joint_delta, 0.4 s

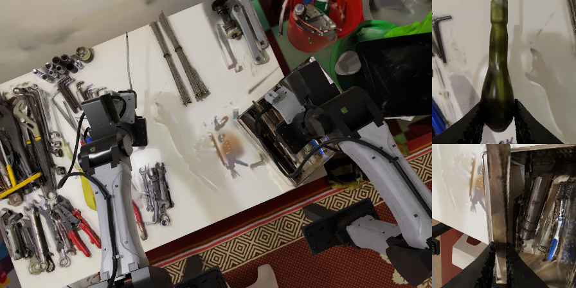R joints 6 94 84 -77 -17 -9, 295 -147 153, 1 29 -96, 26 -93 -27, 14. L joints -5 119 96 -48 4 15, 474 176 79, 32 -9 -94, -35 -94 -3, 32. Camera 295 22 874, 6 -3 -100, -40 -92 0

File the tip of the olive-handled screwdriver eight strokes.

R502544503441512486486 L499550540426484452468
